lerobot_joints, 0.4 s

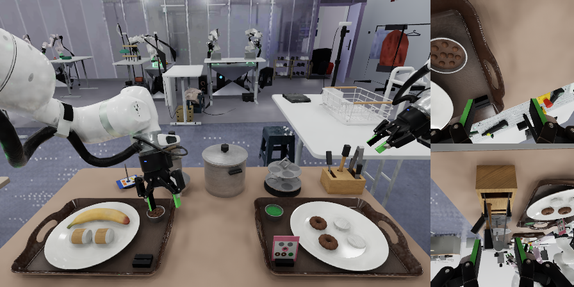R joints -19 41 -16 -61 48 74 60, 654 -564 182, 0 68 -74, -100 2 1, 52. L joints -21 4 -1 -120 -22 107 1, 419 142 102, -35 -22 -91, -17 -94 29, 80. Camera -102 -24 555, 90 3 -43, 3 -100 -2
{"right_j1.pos": -19.4, "right_j2.pos": 40.8, "right_j3.pos": -15.6, "right_j4.pos": -60.6, "right_j5.pos": 47.6, "right_j6.pos": 74.3, "right_j7.pos": 60.0, "right_grip.pos": 58, "left_j1.pos": -21.0, "left_j2.pos": 3.6, "left_j3.pos": -1.5, "left_j4.pos": -119.8, "left_j5.pos": -22.1, "left_j6.pos": 107.4, "left_j7.pos": 0.9, "left_grip.pos": 90}

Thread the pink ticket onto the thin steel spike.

{"right_j1.pos": -19.4, "right_j2.pos": 40.8, "right_j3.pos": -15.6, "right_j4.pos": -60.6, "right_j5.pos": 47.6, "right_j6.pos": 74.3, "right_j7.pos": 60.0, "right_grip.pos": 59, "left_j1.pos": -28.6, "left_j2.pos": 18.8, "left_j3.pos": -6.5, "left_j4.pos": -99.0, "left_j5.pos": -19.8, "left_j6.pos": 90.7, "left_j7.pos": -28.2, "left_grip.pos": 90}
